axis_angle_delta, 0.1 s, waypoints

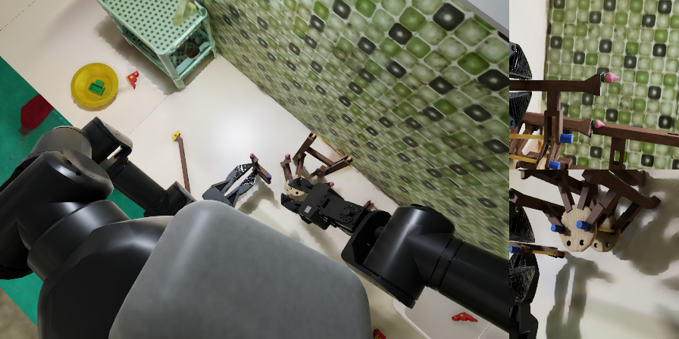R 257 9 158, -4 50 -87, -99 -13 -3, 25. L 249 122 86, 100 -6 -4, -6 -99 9, 11. Camera 160 37 851, 11 10 -99, 67 -74 0

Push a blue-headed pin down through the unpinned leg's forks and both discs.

right position: 0.0 0.0 0.0; gripper: 2.4
left position: 0.1 -3.5 -1.0; rotation: 0.92 -0.38 0.11 5.0; gripper: 0.0
